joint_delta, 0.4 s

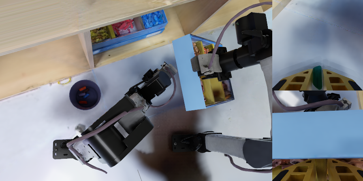R joints 0 92 89 -91 -23 -100, 264 -165 214, -6 39 -92, 99 17 1, 12. L joints -50 110 40 31 -3 -4, 289 -95 13, 54 -56 -63, -71 -71 2, 11. Camera 129 157 794, 11 -18 -98, -2 -98 18

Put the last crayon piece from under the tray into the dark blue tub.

R500500500500500500488 L586238545002532558489
